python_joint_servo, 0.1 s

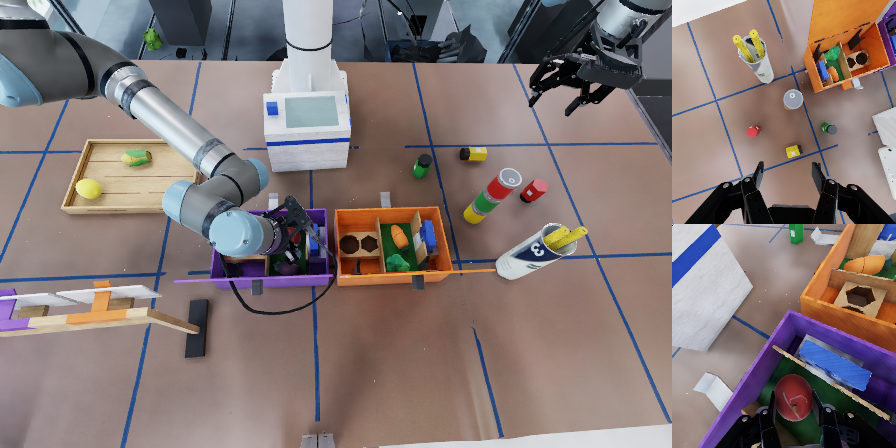R joints 42 -37 56 -73 142 -64, 531 -72 41, -35 21 -91, 82 54 -19, 52. L joints -65 -83 -137 -74 -131 -14, 367 514 316, 1 0 -100, -36 -93 0, 75. Camera 850 -8 793, -43 7 -90, 7 100 5
right.servo_j([0.734, -0.642, 0.986, -1.280, 2.478, -1.115])
right.gripper.move(0.052)
left.servo_j([-1.141, -1.455, -2.389, -1.293, -2.278, -0.240])
left.gripper.move(0.075)

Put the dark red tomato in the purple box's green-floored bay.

right.servo_j([0.738, -0.642, 0.995, -1.292, 2.480, -1.119])
right.gripper.move(0.067)
